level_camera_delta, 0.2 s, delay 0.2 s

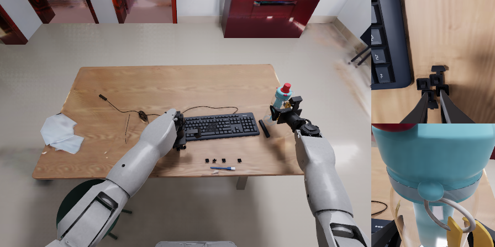R 457 701 575, -19 29 94, 98 0 20, 69. L -26 799 421, 10 100 1, 6 0 -100, 14. Base. Head 0 56. Camera 842, 0 83 56, 100 0 0

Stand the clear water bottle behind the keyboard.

R452509570499512499459 L505501498499501499499 B500500500
